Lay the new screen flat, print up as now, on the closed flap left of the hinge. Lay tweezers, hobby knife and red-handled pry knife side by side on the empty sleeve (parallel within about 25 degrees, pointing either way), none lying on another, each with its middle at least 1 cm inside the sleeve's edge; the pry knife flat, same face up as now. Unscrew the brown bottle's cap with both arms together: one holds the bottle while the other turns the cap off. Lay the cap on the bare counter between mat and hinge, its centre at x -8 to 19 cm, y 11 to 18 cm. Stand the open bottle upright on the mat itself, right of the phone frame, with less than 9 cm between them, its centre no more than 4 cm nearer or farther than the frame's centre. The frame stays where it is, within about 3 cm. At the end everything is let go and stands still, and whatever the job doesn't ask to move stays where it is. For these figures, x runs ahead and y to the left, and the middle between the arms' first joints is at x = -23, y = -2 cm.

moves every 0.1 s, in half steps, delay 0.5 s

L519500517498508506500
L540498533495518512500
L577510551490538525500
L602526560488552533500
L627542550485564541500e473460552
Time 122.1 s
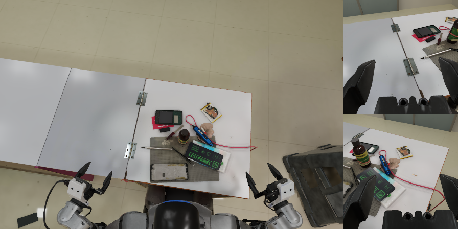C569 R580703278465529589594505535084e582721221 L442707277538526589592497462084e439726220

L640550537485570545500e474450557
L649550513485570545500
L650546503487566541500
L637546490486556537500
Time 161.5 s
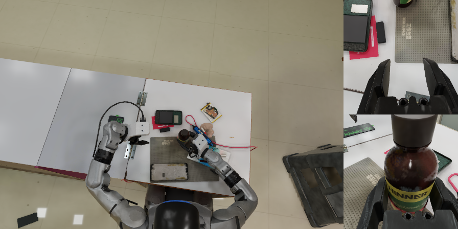C569 R514742318427525563566502575048e575723253 L480733311566575505507500400043e442701266

hold
R496492500 L510490497506510504500
R494480498 L520480495509520509500
R473468488502498494490 L522470493519540517500
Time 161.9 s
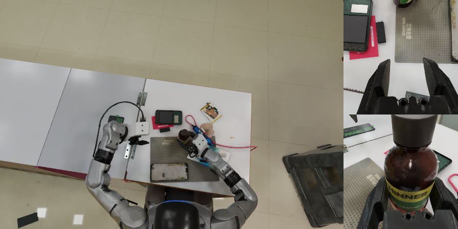C569 R514742318427525563566502575048e575723253 L480733311566575505507500400043e442701267

R451458479504496492490 L520468493523552523500
R432466474511494487490 L516462497528560528500
R424484471511494481490 L516458501530564530500
R433500476511494481490 L518452503532566530500e545422525
R449506481511496483490 L520452503530566530500
R475504490507500490490 L524462496526566530500
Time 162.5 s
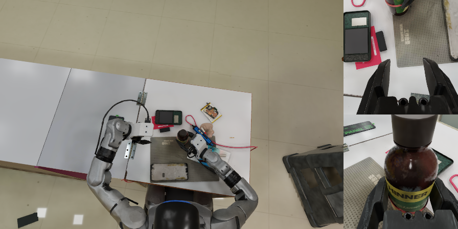C569 R512740317427527563566500575048e575723254 L484728311563578501492508401043e444698269

R486496495506500496490 L523466491526564530500
R496490502 L523474483528564530500
R496486502 L521482479528564530500
R496486502 L519498477528560528500
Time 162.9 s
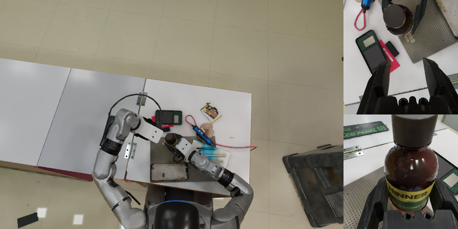C569 R500739313428532562562490578048e571723258 L488717312548588497452524416043e451688273

R494486502 L515512479528558528500
R496486500 L509526487521542521500
R498490500 L504532496515530515500
R500494500 L502524502507514508500e508490497
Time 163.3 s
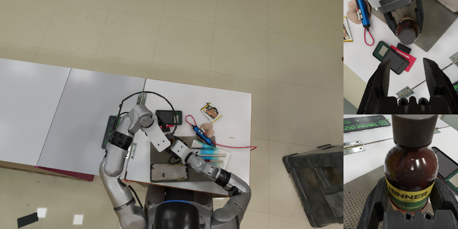C569 R498741312430534563562486577048e570723259 L494708311531595499419526448043e460675274

R502498502 L500514502504506504500e508490497
L496508502
L496506502
L498502502
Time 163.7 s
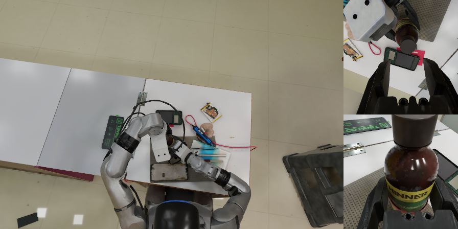C569 R498739312429533562562486577048e569723260 L497709307519598506404519480043e462671273

hold
hold
hold
hold
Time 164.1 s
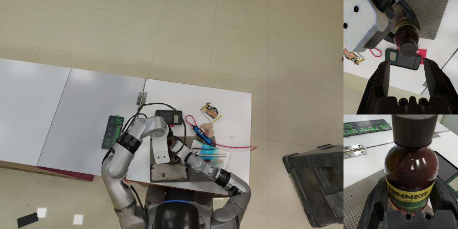C569 R498739312429532563562486577048e569723260 L497711307516598508403517486043e463670273

hold
hold
L502514498
L504528494
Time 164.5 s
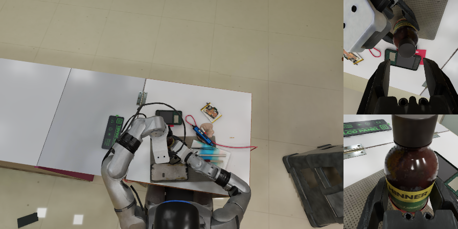C569 R498739312429532563562486577048e570723260 L497712308516598507403517485043e463670273

L502538496
L502542500
L502534502
L502526502
L500516502500500502472
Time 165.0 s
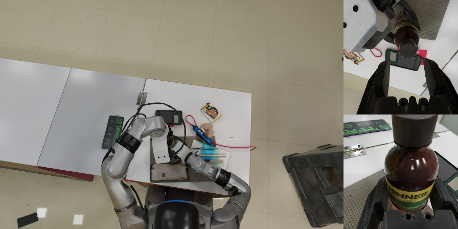C569 R498739312429532563562485577048e570723260 L498712307517598508403518485043e463670273

L498510502500500502472
L498504500500500502482
L500502500500500500489
L500502500498486500489
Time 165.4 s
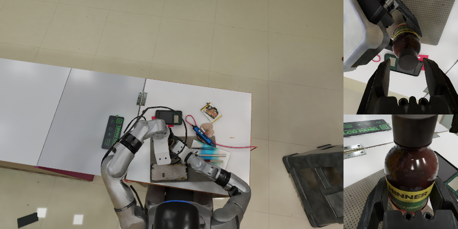C569 R498739312429532563562485577048e570723260 L499718307517598507403518485043e463672273

L500502500496472498489
L500502500492446496490
L500502500488430493490
L498502500484410493490
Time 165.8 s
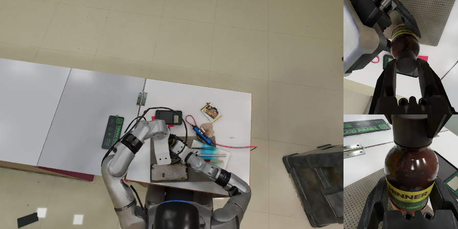C569 R498739312429532563562485577048e570723260 L499719307516598507403517485027e463672273

L498502500482400493490
L496502500480394493490
L496500500481394491490
L496498498481392491490e508498500
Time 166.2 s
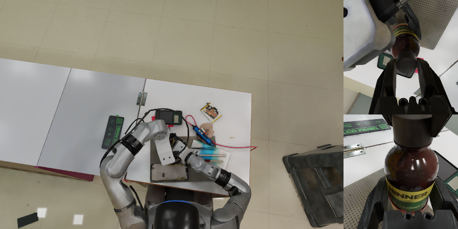C569 R498739312429532563562485577048e570723259 L499720307516598508408518466027e462671272

L494496498480392493490e510502505
L496492498482398493490
L496490498482402493490
L494490498486418493490
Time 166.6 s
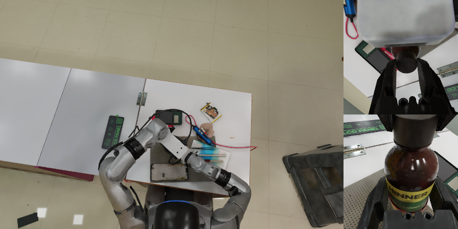C569 R498739312429532563562485577048e570723259 L499719307516598508443516420027e463667271

L494488496488432495490
L496492496492460498490
L496494496494482500490
L498498498
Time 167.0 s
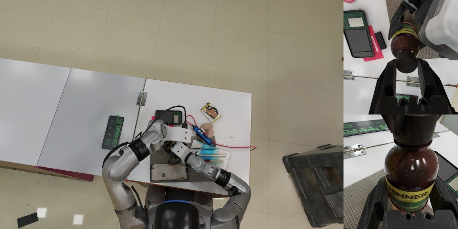C569 R498739312429532563562486577048e570723260 L499719307516598508501508400027e465667271

hold
hold
L498500496
L498500496
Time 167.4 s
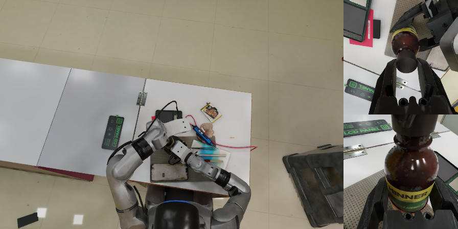C569 R497739312429532562561486578048e570723260 L499717306515598508535503406027e468667272

hold
L498494498
L496488496
L492482496
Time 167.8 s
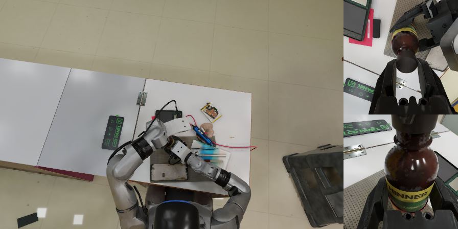C569 R498739312429532562562486578048e570723260 L499717306516598508536502407027e468667272

L490480497
R494498496 L470478496506502500490
R496498496 L455478487506506502490
R502498502 L425500477504518504490
